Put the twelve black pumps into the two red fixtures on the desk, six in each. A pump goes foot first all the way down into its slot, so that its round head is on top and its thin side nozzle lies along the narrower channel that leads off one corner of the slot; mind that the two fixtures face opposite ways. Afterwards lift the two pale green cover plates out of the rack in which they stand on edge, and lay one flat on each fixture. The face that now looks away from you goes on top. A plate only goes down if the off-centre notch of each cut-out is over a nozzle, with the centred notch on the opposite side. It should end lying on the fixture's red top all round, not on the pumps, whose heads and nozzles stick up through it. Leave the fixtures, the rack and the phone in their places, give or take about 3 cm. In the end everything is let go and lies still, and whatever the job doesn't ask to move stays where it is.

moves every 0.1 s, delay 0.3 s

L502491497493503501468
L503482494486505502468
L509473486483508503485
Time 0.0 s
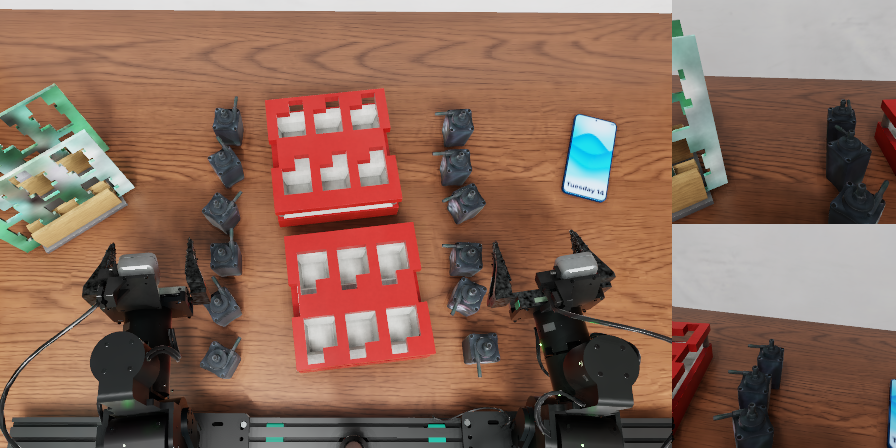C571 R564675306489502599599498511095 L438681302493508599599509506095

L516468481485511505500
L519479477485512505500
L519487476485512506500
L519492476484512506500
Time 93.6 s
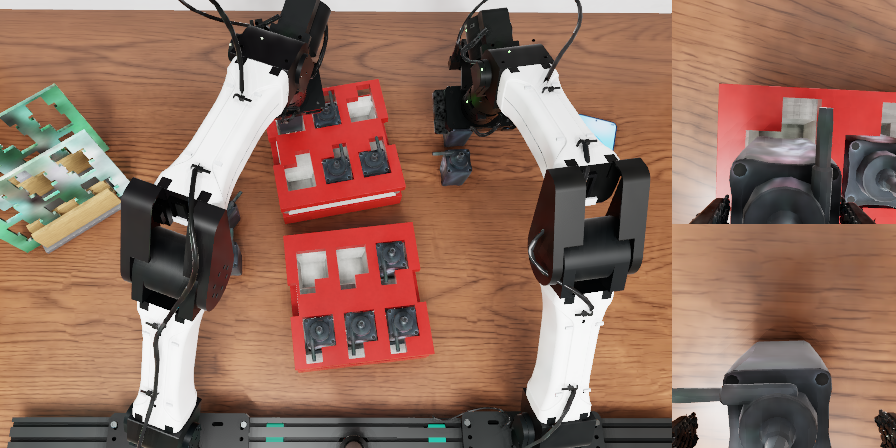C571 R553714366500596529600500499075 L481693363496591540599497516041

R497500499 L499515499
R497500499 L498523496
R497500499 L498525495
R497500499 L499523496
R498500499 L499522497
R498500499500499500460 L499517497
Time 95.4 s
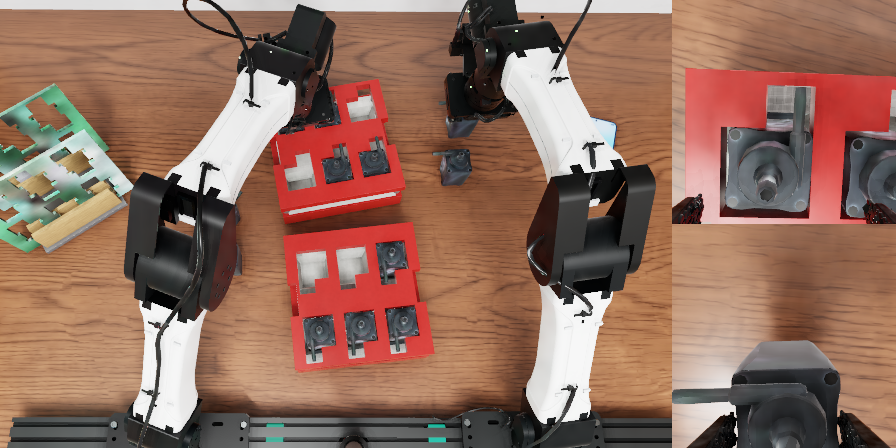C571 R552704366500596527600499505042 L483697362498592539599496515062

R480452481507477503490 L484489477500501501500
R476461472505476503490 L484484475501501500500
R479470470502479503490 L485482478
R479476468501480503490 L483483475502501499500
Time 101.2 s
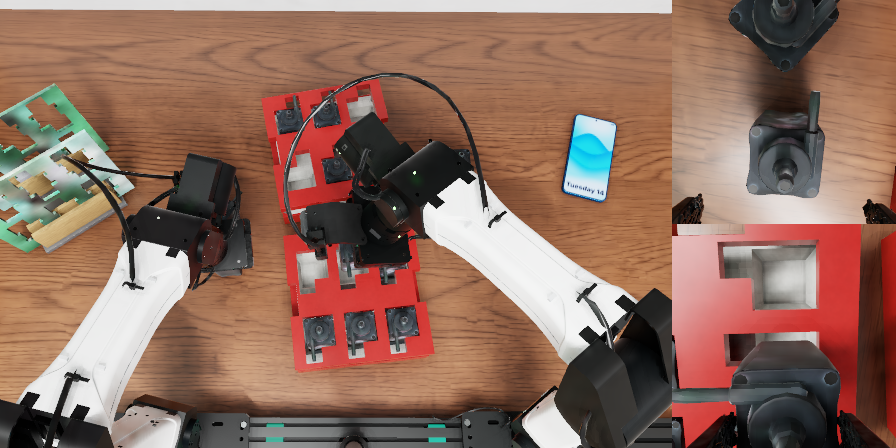C571 R508692302467594500495498600042 L457699305499596530600498507066

R500511502499502496490 L502511504
R499513502499502496490 L502512503
R499513503498502496490 L502511502
R499514503498502496490 L502511503
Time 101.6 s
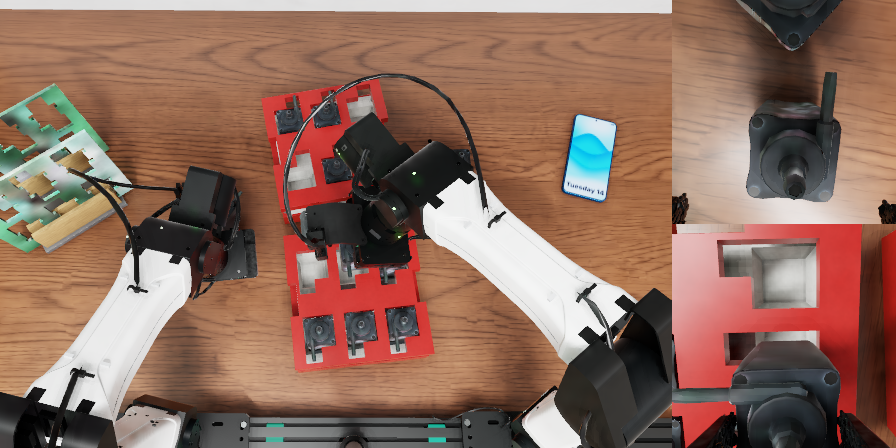C571 R508692302468595500495498600042 L456704303500596529600498507075

R499515503498502496490 L502511505
R499515503498502496490 L502512506
R499515503498502496490 L502512506
R499515503498502496490 L502511505
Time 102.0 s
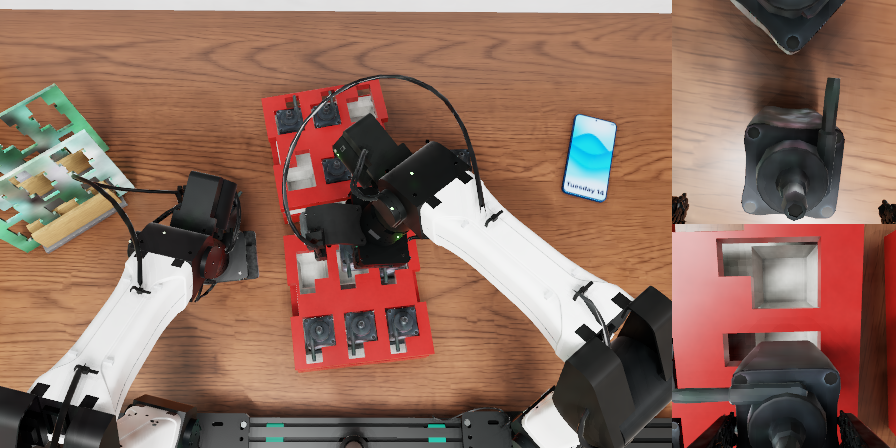C571 R508693302468595500495499600042 L456707304500595530600497507075

R499514503498502496490 L502508503
R499512502498502496490 L501506502
R500512502498502496490 L501505502
R499511502499502497490 L502505503
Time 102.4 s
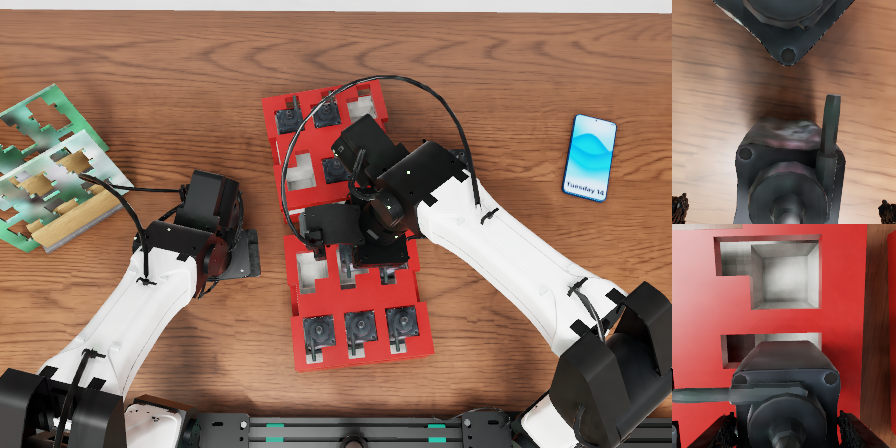C571 R508694302469595499495499600042 L457709305500595530600497507075

R499510503499502497490 L502504503
R500508502499502497490 L501503501
R500505502 L501501502
L501500502
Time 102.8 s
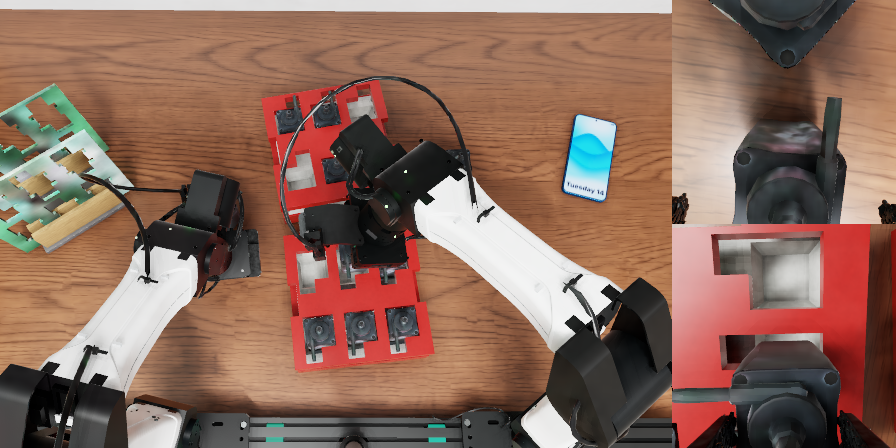C571 R508695302470595498495500600042 L457710305500596529600498507075

hold
R499498501
R499498501
R499498501
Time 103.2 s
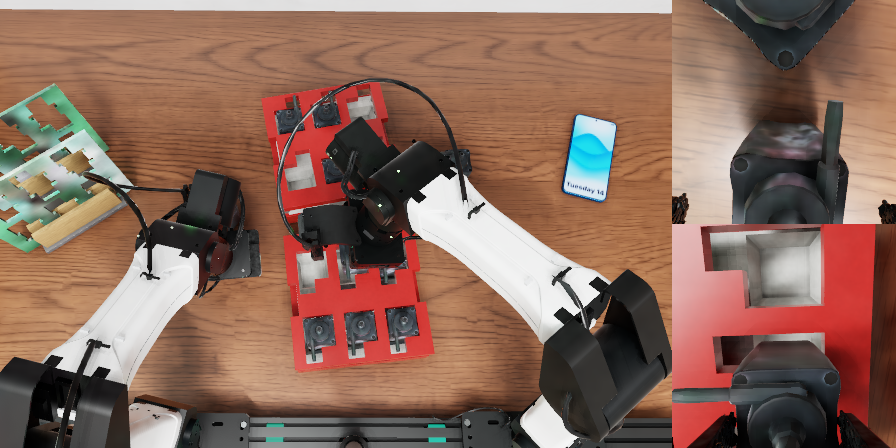C571 R508697302472596498497502600042 L457711305500596529600498506075

R499498501
R499498501
R499498501
R499498501
R499498501
R499505500502499502490 L500499501500500500460
R500513498504499503490 L500499501500500500460
R502522495502499502490 L501498501501500499460
R506525495 L501498501501500500460
R506523496 L501492503501500499460
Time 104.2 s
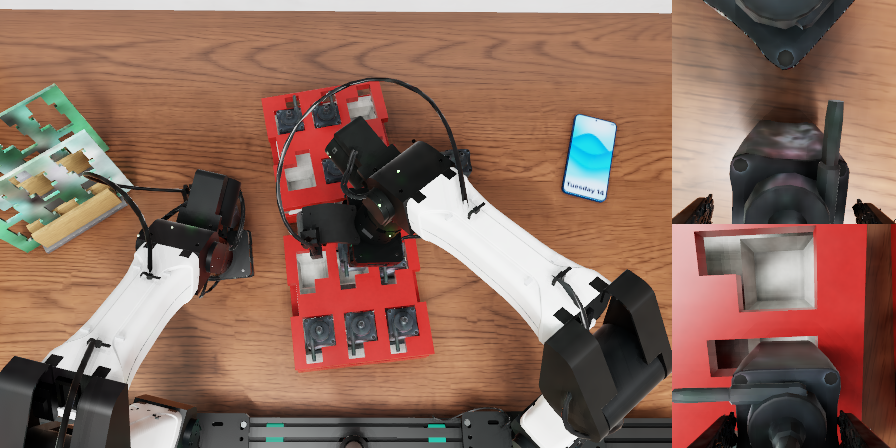C571 R507698303471596499497500600042 L457711305500596529600498506048

R506524495 L501487505502500499460
R505521495 L502481507
R505518496 L503478509504500499490
R505514496499500499522 L502475509504500499490
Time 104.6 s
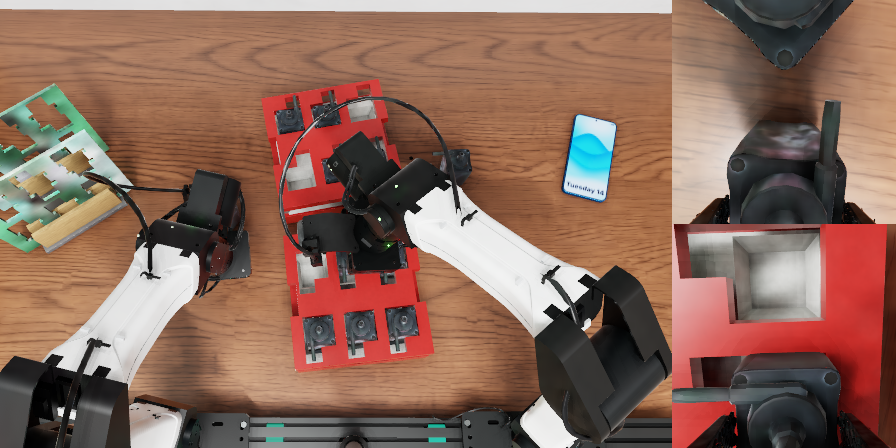C571 R507705303469595501496498600042 L457710305500596528600498506041

R505513496499500499522 L502473507504500499490
R505509496499500499519 L501471505504500499490
R507506493497500497500 L501470505505500499490
R505492496498500498500 L502469504504499499490
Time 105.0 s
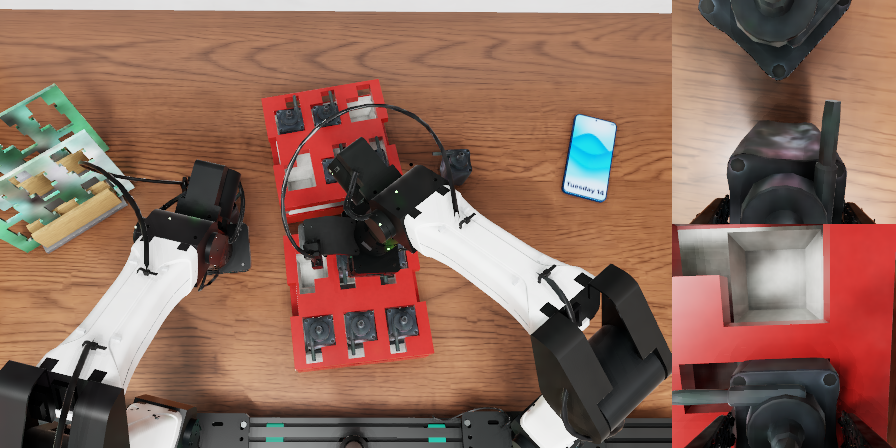C571 R507707303468595502496496600053 L457706306500596528600498505041

R502477500500500499500 L503468503504499499490
R499476504 L502474503504499499490
R498468505502501503500 L503475503505498499490
R503462500501501503500 L504474501504498499490
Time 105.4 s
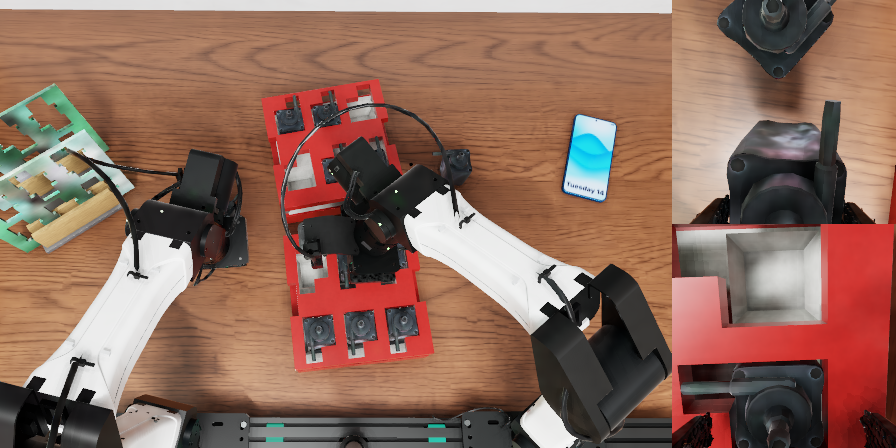C571 R507705302470595501496498600062 L457699307500596528600498505041

R503459500501501504500 L505473501504497499490
R513460507502501506500 L505473502505497499490
R524465512502500507500 L506474501504496499490
R534470517502500506500 L506475500504496499490
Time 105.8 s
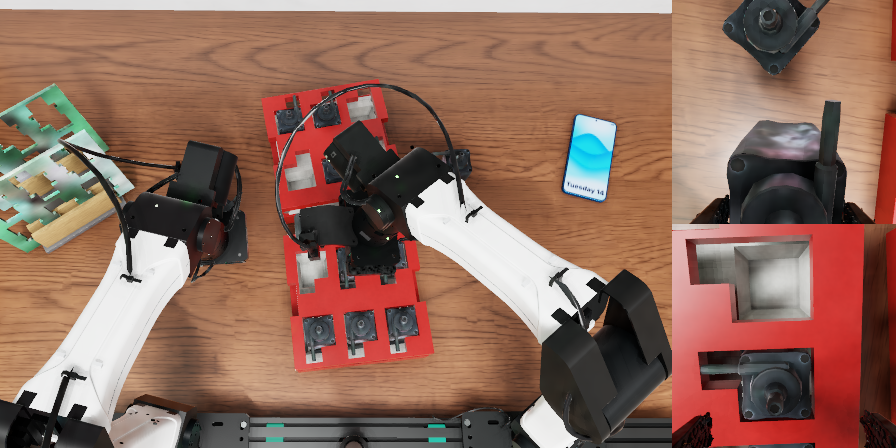C571 R506698303469595501496498600062 L458694306501596528600498505041

R523477511502498505500 L504479502504496499490
R522483512502496506500 L507482502504496500490
R527487514502496506500 L510483500504496500490
R535488519501497506500 L513483500504496500490
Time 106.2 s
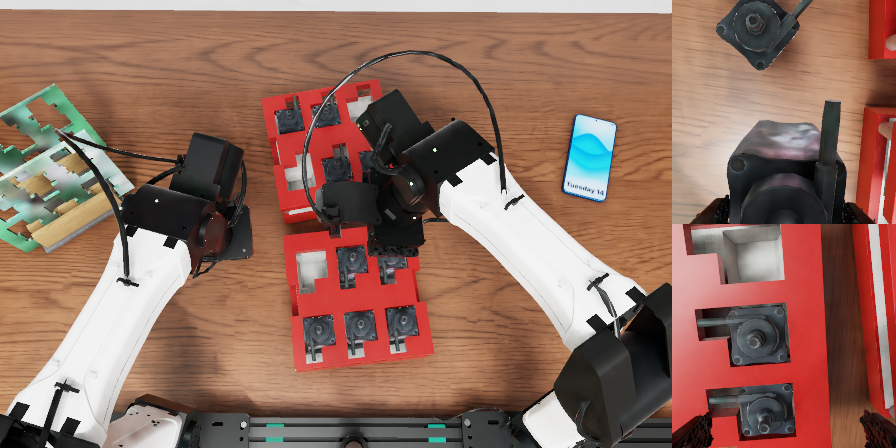C571 R514689308467594502501498600062 L461689306502596529600497506041

R528490516502497505500 L509485501503496500490
R525493518501496505500 L509486501503495500490
R526497520500495505500 L510486501503495500490
R530499525499496505500 L513487500502495501490
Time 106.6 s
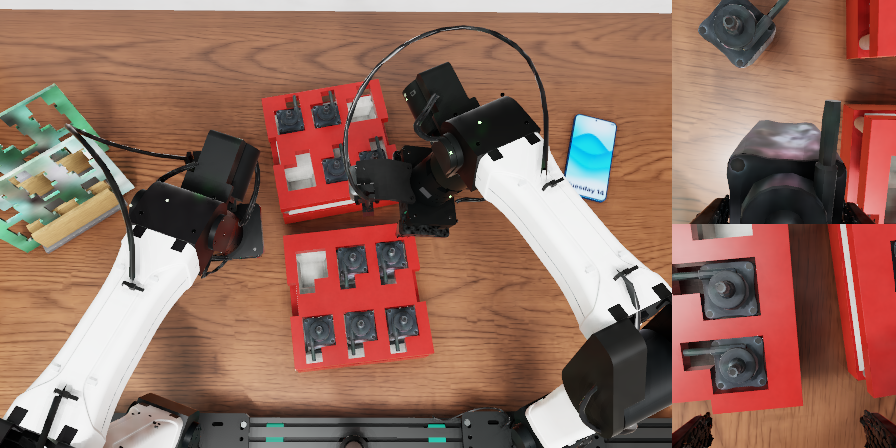C571 R523686314463593504502497600062 L465686306502595530600496506041

R524501519499496505500 L509489501502495501490
R521500520499496505500 L512490513502494501490
R522499523499496505500 L516490525502494501490
R526499530499497506500 L521489534502494501490
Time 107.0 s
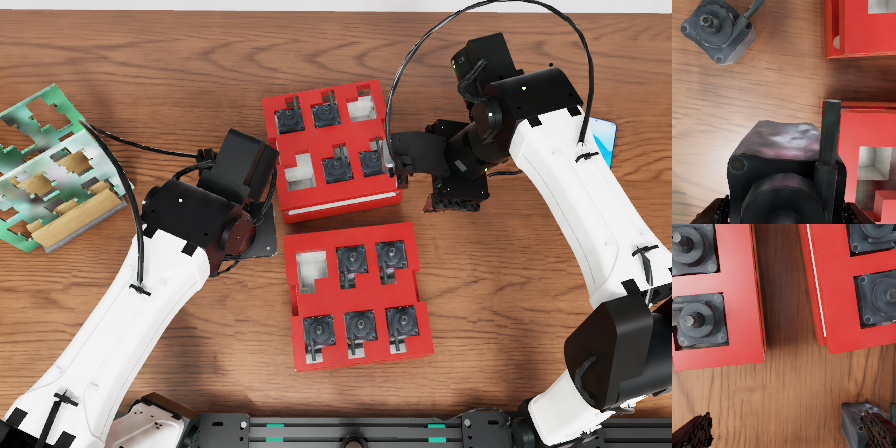C571 R532684322460592504502496600062 L470683306503595531600495506041

R521501523499497505500 L515491525502494501490
R519502523500496505500 L512491527502494501490
R520500525499496505500 L511491532502494501490
R524501531499497506500 L513491540502495500490
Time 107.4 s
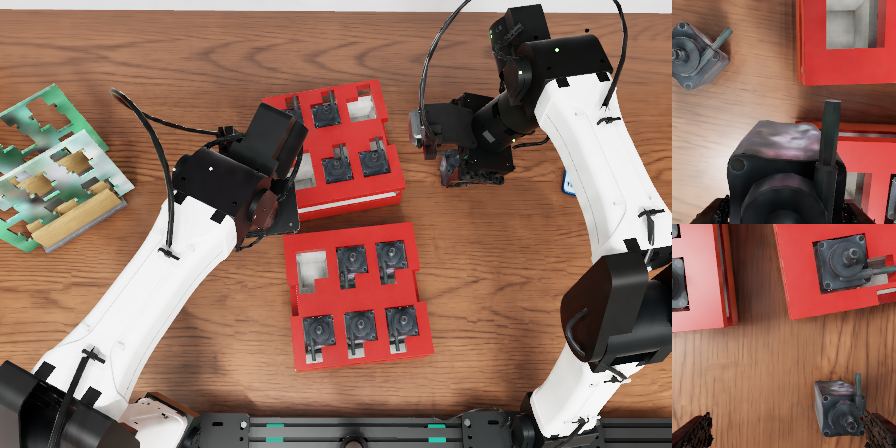C571 R541683333457590503503497600062 L477681315502595532599495509041

R520503524500498505500 L508494529501495501490
R514518516499498505500 L507497526500495501490
R509527508497498506500 L506499527500495502490
R509533506496498506500 L506501529500495502490
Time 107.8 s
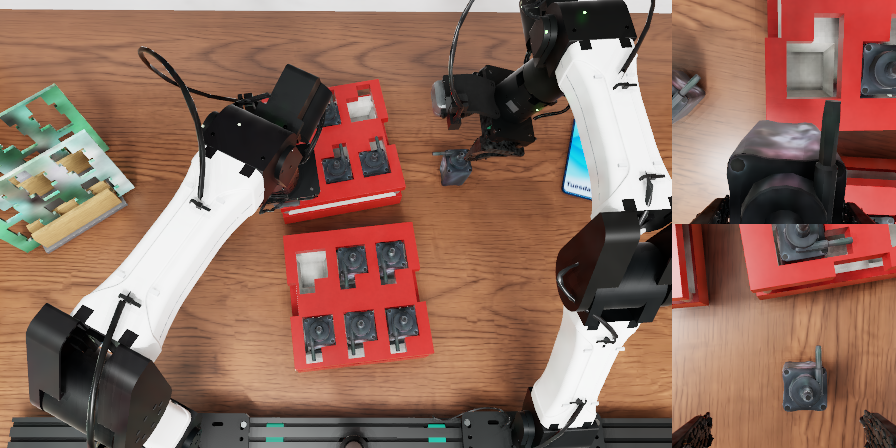C571 R548683343455589503502498600062 L483680326501595532599495511041

R510534505496499505500 L503503525500495502490
R507525500496499504500 L499500516500495502490
R503524495496499504500 L495503509501495501490
R501523494497499504500 L493506505501496501490
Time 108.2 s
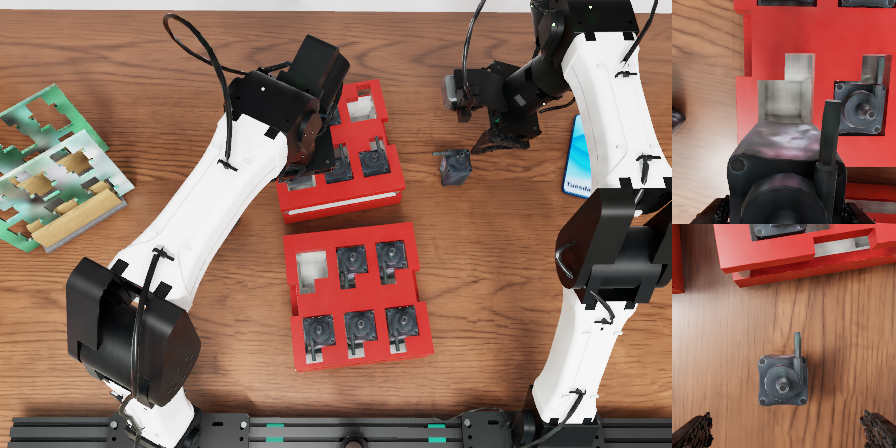C571 R550689346452588502501499600062 L486681333501595531599495512041

R502524493496499503500 L493510504501496501490
R502520493496499503500 L492514502500496502490
R502518493496499503500 L491516499499496503490
R502520493496499503500 L492515499499496503490
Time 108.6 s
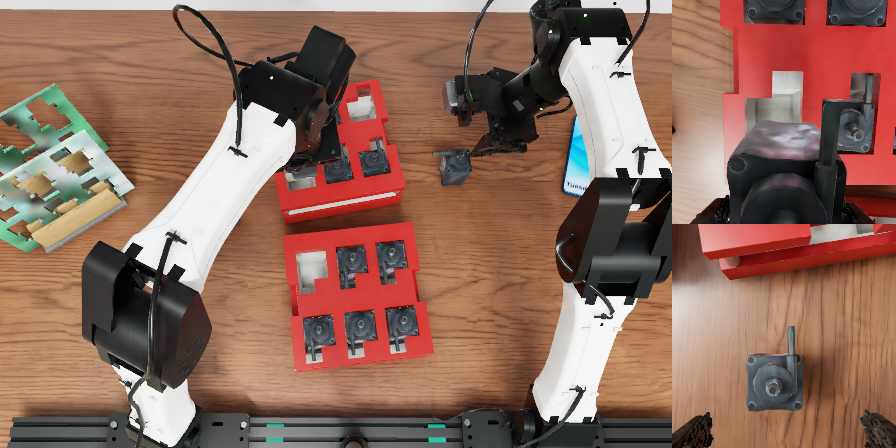C571 R551695347451587501501499600062 L488682337501595532599494513041

R502521493496500502500 L491514499499496503490
R503522492496500502500 L492515500499496502490
R503519491495500502500 L492514500499496502490
R503515491496500502500 L492511499499496502490
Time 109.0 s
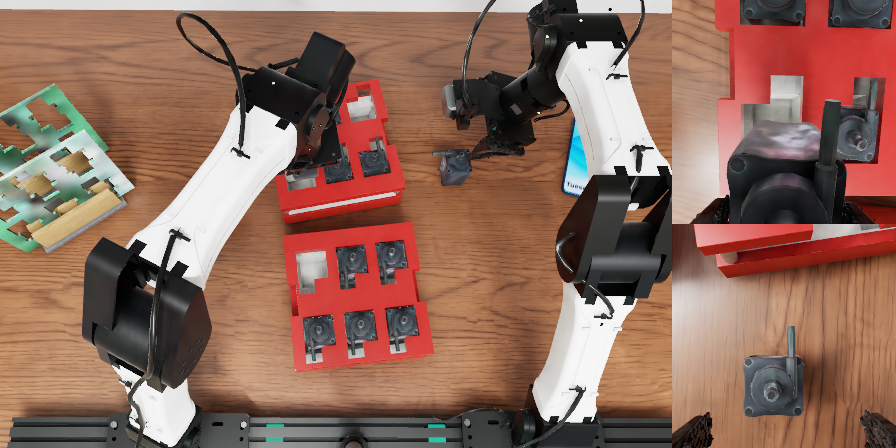C571 R551697347451587501500499600062 L488685337501595532599495514041

R503513493496500502500 L492508498499496503490
R502512492496500502500 L492507499499496503490
R502510493496500502500 L492507499499496502490
R502510493496500502500 L492507499499497502490
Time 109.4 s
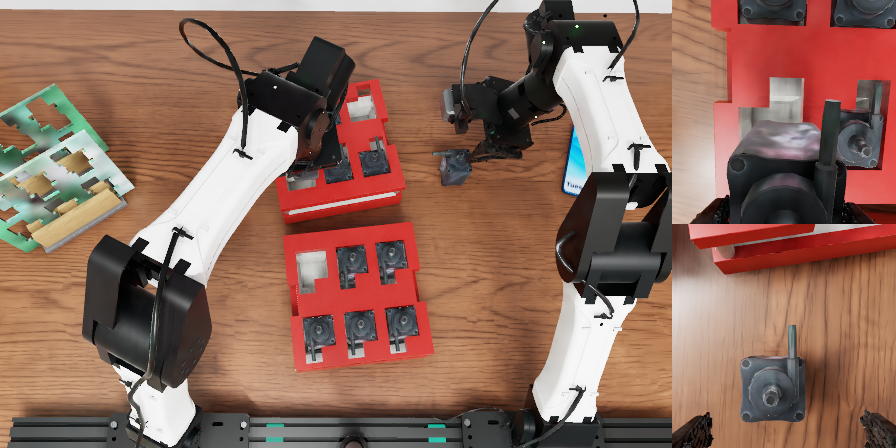C571 R551700347451587501500499600062 L488687337501595532599494514041

R502509494497500502500 L493506499499497502490
R502507495 L495503500
R501503498 L497501501
L498500500
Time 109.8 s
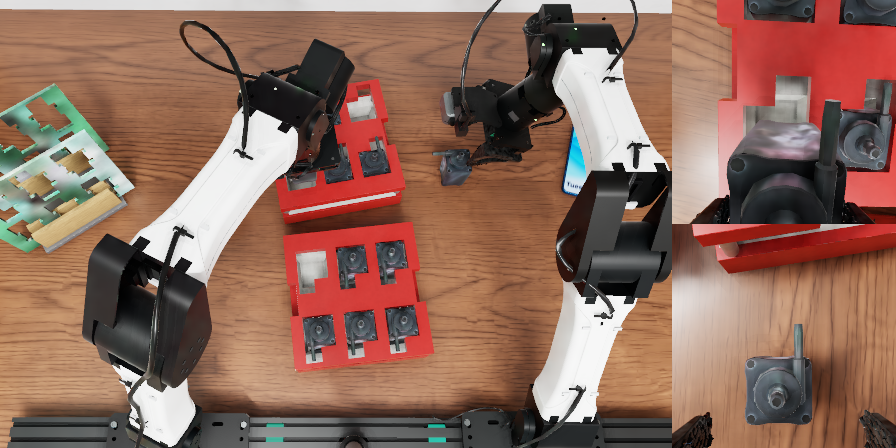C571 R551701346450587499501501600062 L487688336499595532599496515041

hold
hold
hold
hold
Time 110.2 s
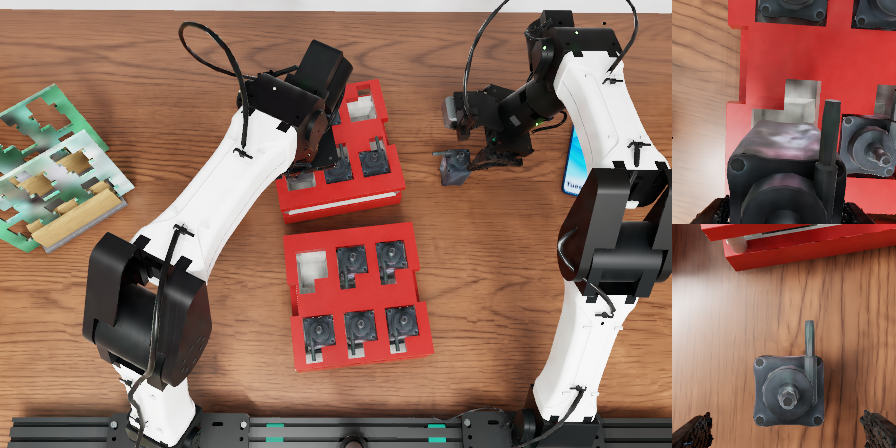C571 R552702345449586498500503600062 L486688337498595532598497517041

R496507497500500500513 L500504500499501500490
R492514494500501500513 L501507500498501501490
R492512491499501500506 L501507500
R493506493 L502509501
R493503498 L502509501498502501490
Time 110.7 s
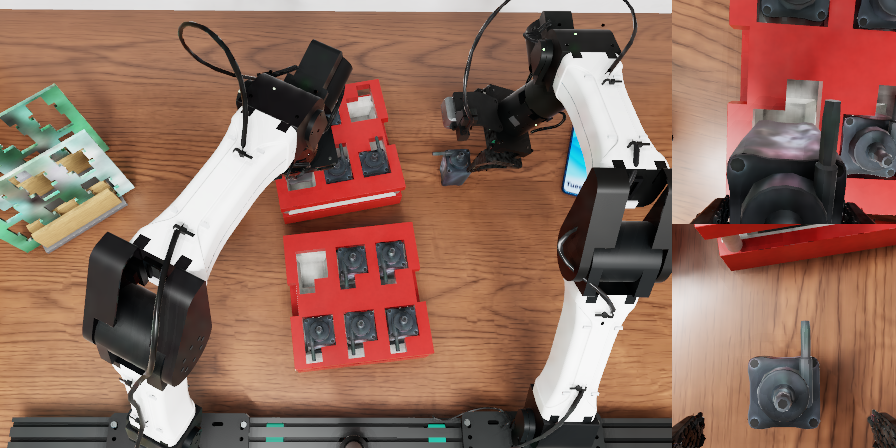C571 R551704345449586499500502600072 L486688337497595531598497517041

R493499499 L502507501
R493499498 L502507502
R493500499 L502505502499501500490
R493501498 L503504502
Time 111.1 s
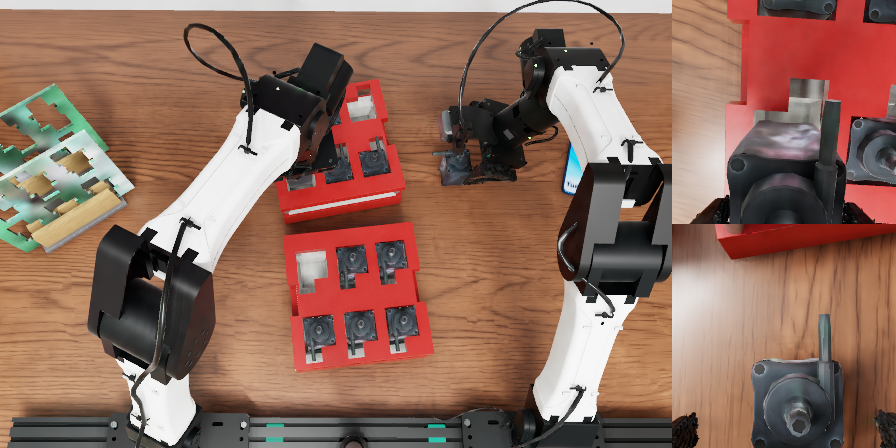C571 R551710344449586498501503600074 L486692337496596529598499518041

R494501500 L503503502
R495501502 L503500502
R497502504 L503499502
R497504505 L502499502
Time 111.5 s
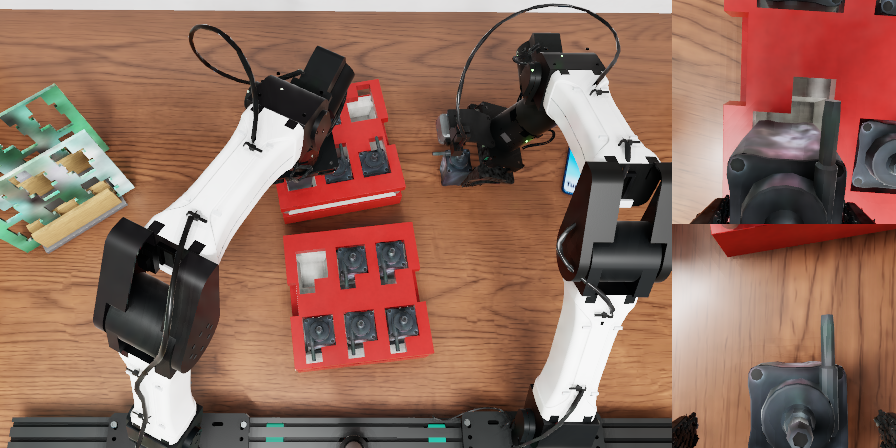C571 R551712344449586499501502600074 L486694337495596527598500518041

R497503506 L502499502
R497499506 L502499501
R497495507 L502499501
R497494507 L502499501
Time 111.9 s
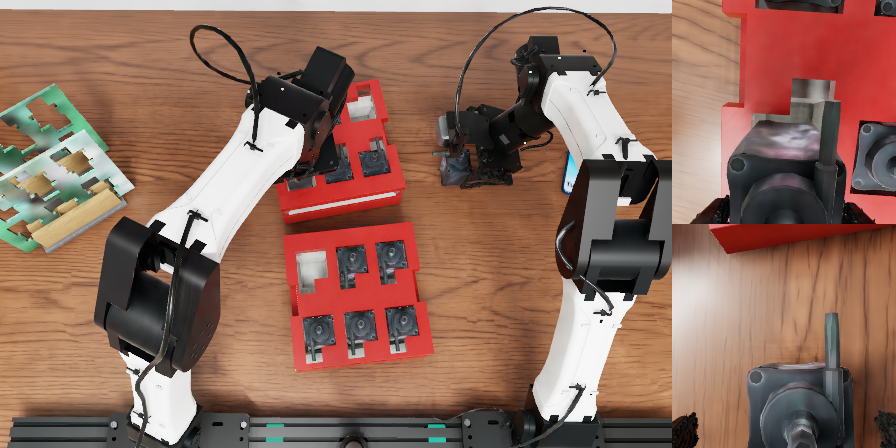C571 R551715343449586497501504600074 L486694337495596527598500518041

R497494507 L502499501
R497494507 L502499501
R497495505 L502499501
R498496503 L502499501
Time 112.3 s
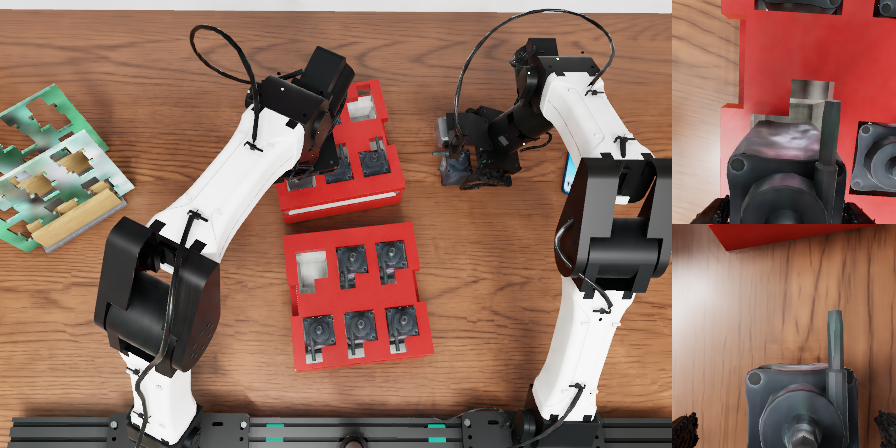C571 R551715344449586497501504600074 L486694337495596527598500518041

R498497502 L502499501
R498498501 L501498501
L501498501
L501498501
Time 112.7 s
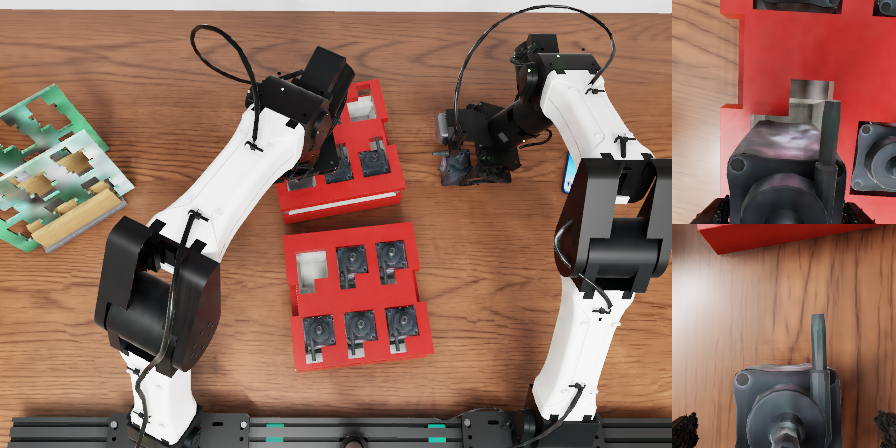C571 R551714345449586499502503600074 L486694337495596527599500517041

L501498501
L501498501
R501500499500500500460 L500505500502500499490
R501500499500500500460 L500511499
R500499499500500500460 L498521494
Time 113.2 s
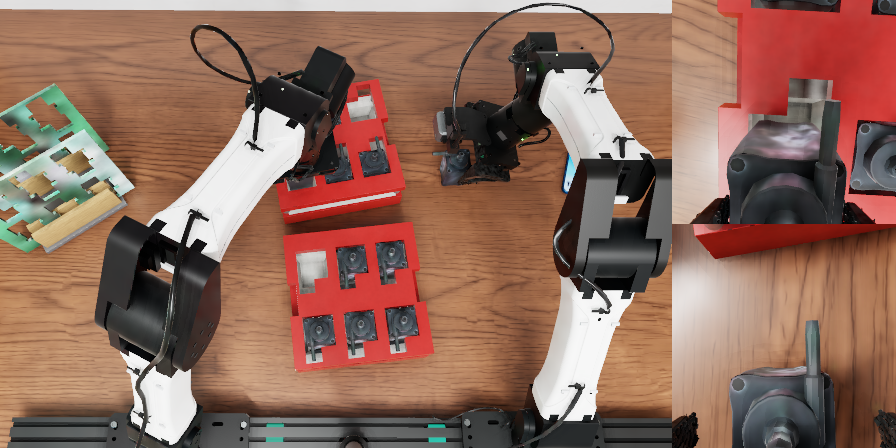C571 R550714345449586499502502600074 L486694337496596527599500517041

R501498499500500500460 L497525493
R501487503501500500460 L497525494
R501475507503500500460 L498525494
R501462509504503500490 L498522494
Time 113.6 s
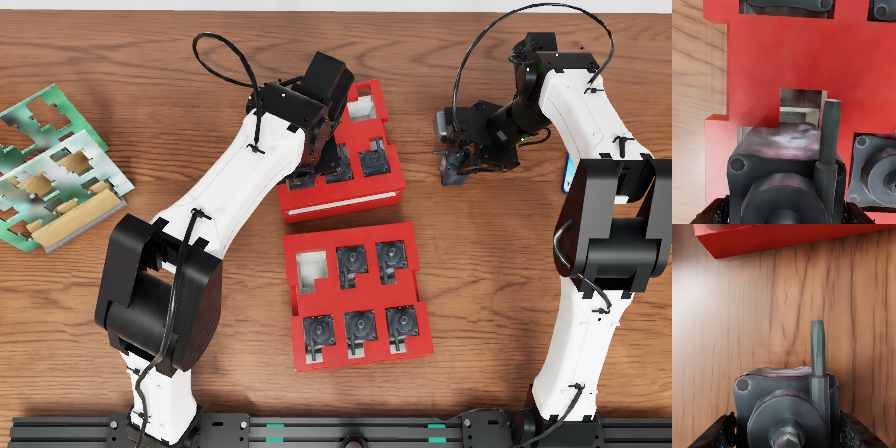C571 R550714345449586499502502600042 L487699338497596529599497517041

R500455507504507500490 L498520494
R500458502502510500490 L498516495499500501523
R499459501503513500490 L498514495498500501523
R499460501503514500490 L498510495498500501519
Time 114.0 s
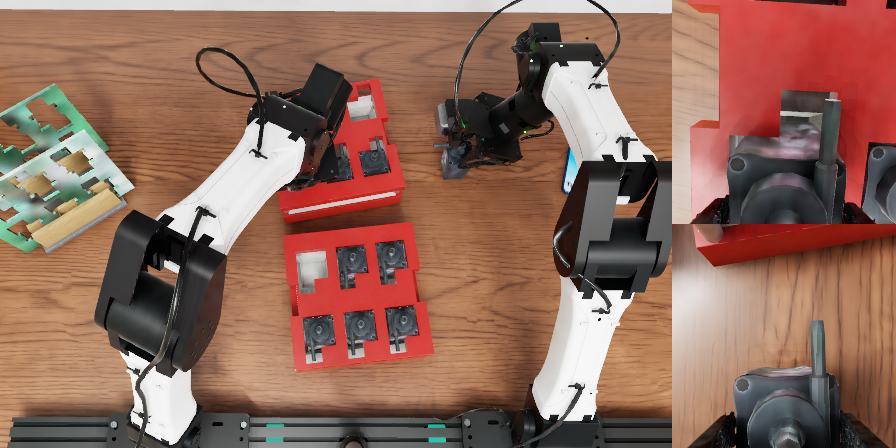C571 R550709347449586499504503600042 L487702338498595530599497517041

R498464498501515500490 L496507491496500502500
R492464500500519501490 L498492494498500502500
R487462502500524501490 L500476498499500501500
R480463506501526501490 L501462501501494500500
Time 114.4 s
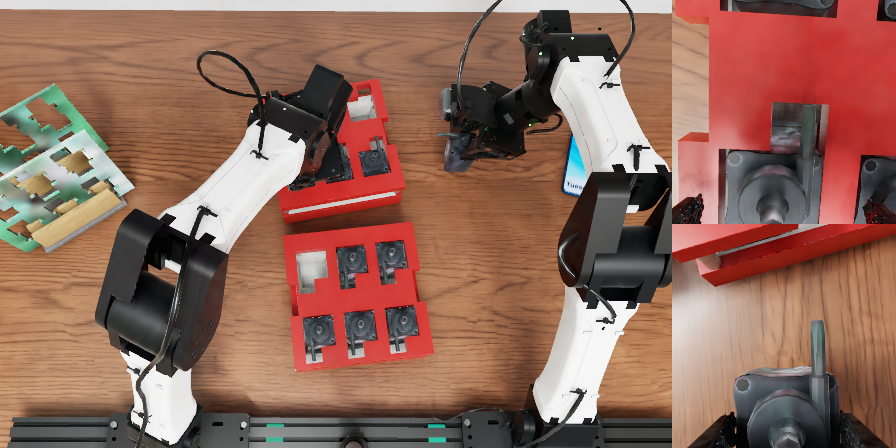C571 R550701347449586505515503599042 L487703339499595533599496516062

R477465508500527501490 L501454502502487499500
R483474505499522500490 L499466499501486500500
R483480506498523500490 L485481493501482501500
R482480511500525500490 L470496484498479502500
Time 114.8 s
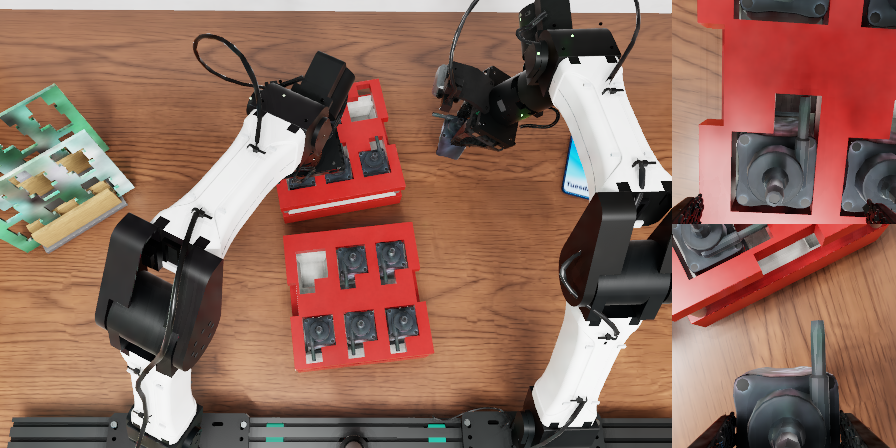C571 R543692351451585518537501593042 L487693339497595530598497519062

R485479509501522500490 L469500481497481503500
R483477508501522500490 L460500480498479502500
R482476511502524500490 L456499480500477502500
R486476512503521499490 L461499482501480502500
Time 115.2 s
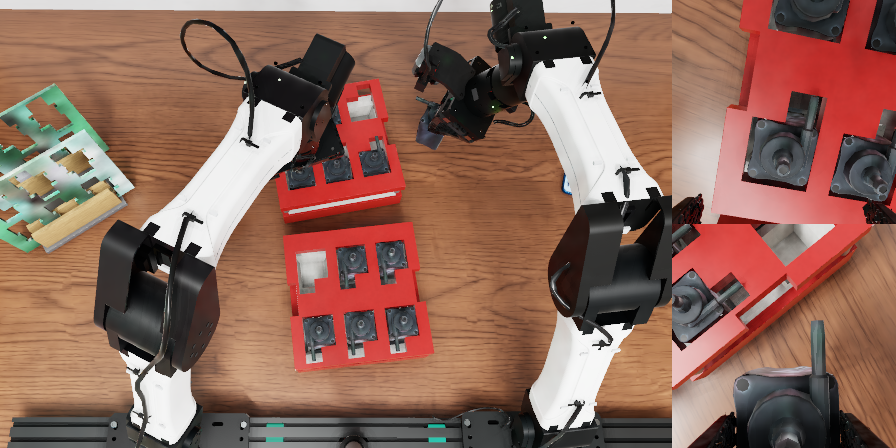C571 R536691354455586524553504585042 L485690338494595529595496532062

R484473514504523500490 L461500483501479502500
R483471519506525500490 L459502482501478501500
R486473518506522500490 L463501483501481501500
R484475518505523499490 L462501483501480502500
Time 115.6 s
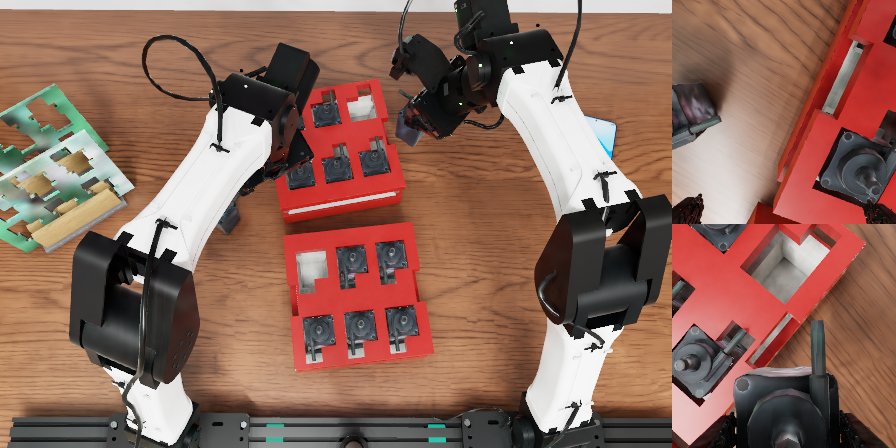C571 R528690356460587530568506573042 L474691334487596525587499550062

R483479520504525499490 L460502481501478502500
R487484519503522499490 L464502482501481502500
R485492518500524499490 L471513485501482502500
R484494519500527498490 L480523488501483502500
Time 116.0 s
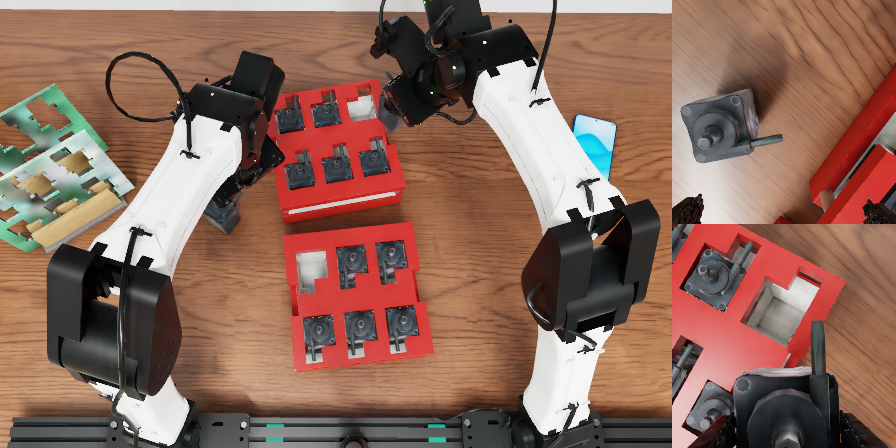C571 R521684361467585540581504559042 L463693330483596522576499565062

R489494517502522498490 L485521487500487502500
R492501514502523498490 L489512487499490502500
R497507513502523498490 L492506489499494503500
R500509514502522498490 L493503490499495503500
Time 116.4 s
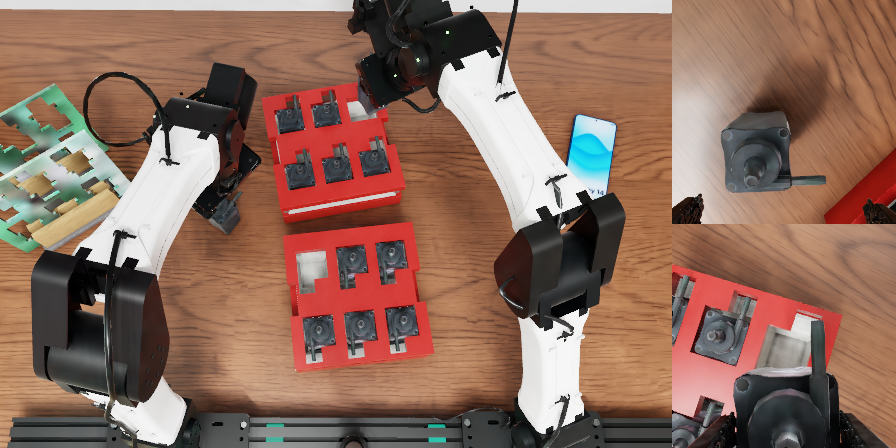C571 R512682366475585546591504542042 L457697328480596520564497577062

R502511510502517498490 L493503490499496503500
R504508509503513498490 L493503490498497502500
R506506508504509498490 L495501493
R508510504502507497490 L496498496
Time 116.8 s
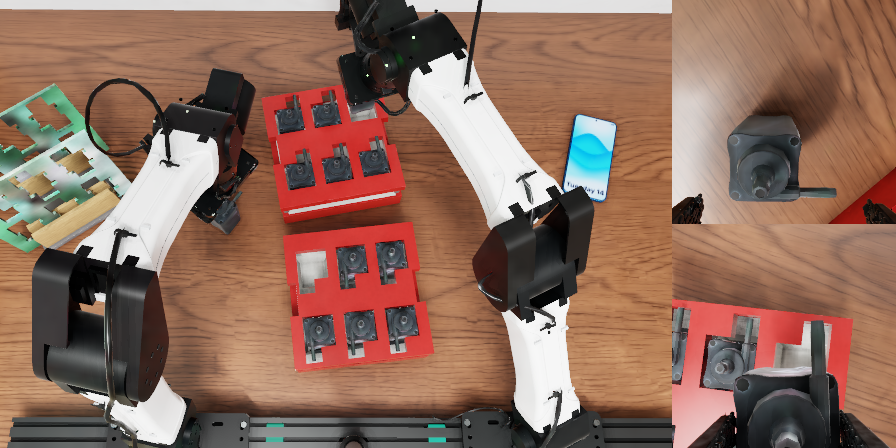C571 R508685368484586548597504525042 L456699327479596519561497579062

R508512501501506496490 L497498497
R507509501502505497490 L498498498
R506507502502505497490 L499498499
R507505500501504497490
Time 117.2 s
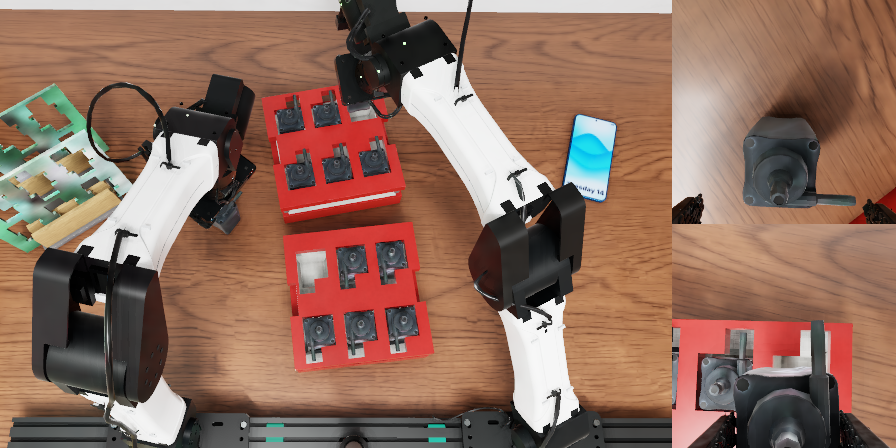C571 R508689370487586550598505517042 L454700326477596518559499581062

R507500501502504497490
R507500501502503497490
R506498501503503497490
R506496502503502497490
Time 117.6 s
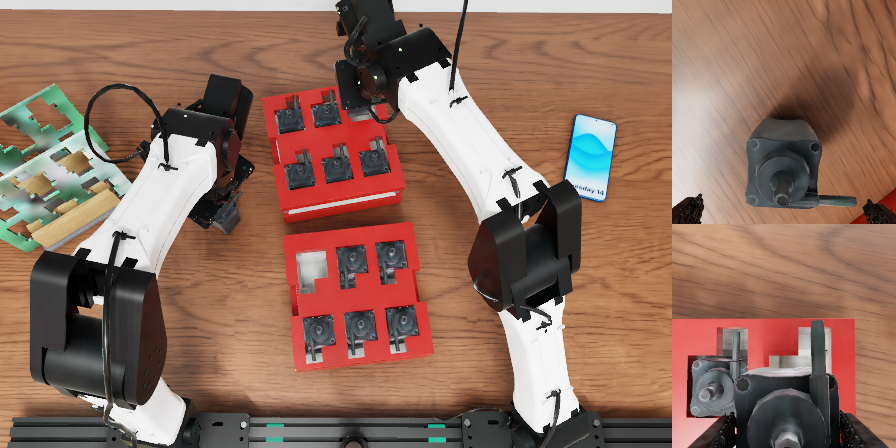C571 R508692370488586550599505515042 L454699326477596518559499581062

R506495501502502497490
R506494501503502497490
R505494501502502498490
R504494501
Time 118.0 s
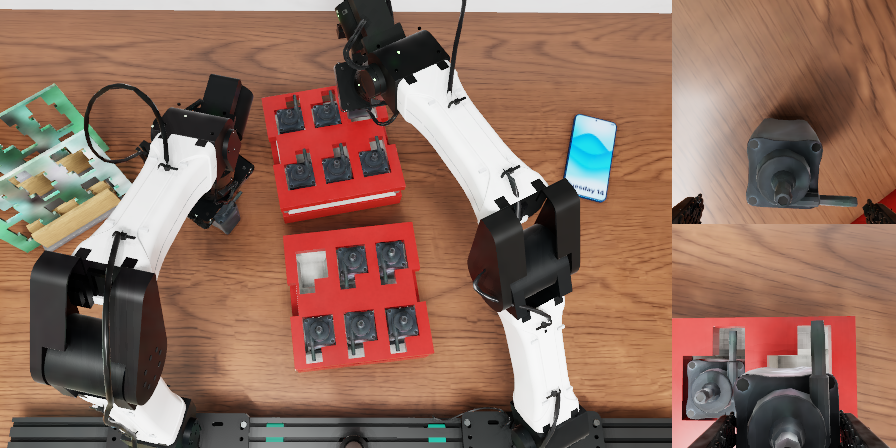C571 R509693370489586550599505514042 L454699326477596518559499581062

R502492501
R501492500
R500493500
R500493500
